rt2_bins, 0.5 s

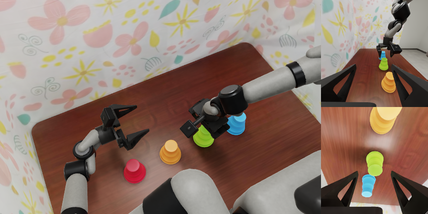R 325 -71 112, 1 0 -100, 99 17 1, 84. L 411 135 201, -2 -100 -1, -100 2 0, 89. Camera 24 261 969, 45 -23 -87, -46 -89 0

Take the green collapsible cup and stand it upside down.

0 127 118 158 129 128 128 0 128 128 128 128 128 128 1
